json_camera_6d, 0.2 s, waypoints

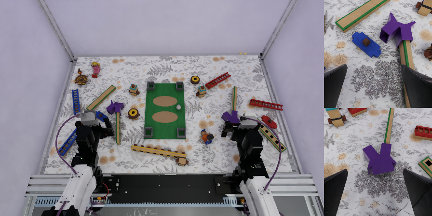R 330 71 937, 4 -73 69, 100 1 -5, 90. L -292 75 980, -5 -65 76, 99 -12 -4, 91. Camera 944, -1 -51 -86
{"right": {"position": [0.330, 0.071, 0.937], "rotation": [-0.031, -0.686, -0.727, 0.999, 0.005, -0.047], "gripper": 0.090}, "left": {"position": [-0.292, 0.075, 0.980], "rotation": [-0.117, -0.750, -0.651, 0.992, -0.124, -0.036], "gripper": 0.091}}

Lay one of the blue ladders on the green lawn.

{"right": {"position": [0.330, 0.070, 0.937], "rotation": [-0.031, -0.686, -0.727, 0.999, 0.005, -0.047], "gripper": 0.090}, "left": {"position": [-0.326, 0.031, 0.977], "rotation": [-0.084, -0.725, -0.684, 0.992, -0.125, 0.010], "gripper": 0.084}}
